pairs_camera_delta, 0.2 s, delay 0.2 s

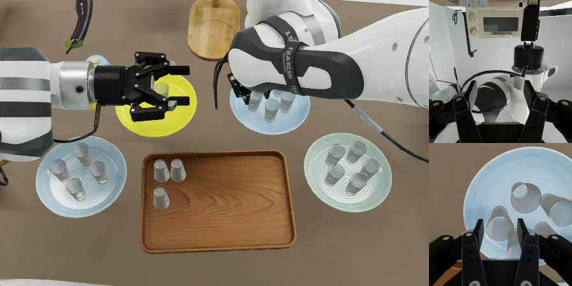R 92 -103 969, -3 48 87, 94 -27 19, 46. L -51 -106 808, 100 -1 3, -2 -88 48, 68. Camera 850, 2 -49 -87

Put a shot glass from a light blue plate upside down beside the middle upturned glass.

R: position x=+1 y=-1 z=+1 rotation rx=-0.3 ry=+0.5 rz=-0.2 grip=-45 | L: rotation rx=-0.1 ry=+0.0 rz=+0.1 grip=+1
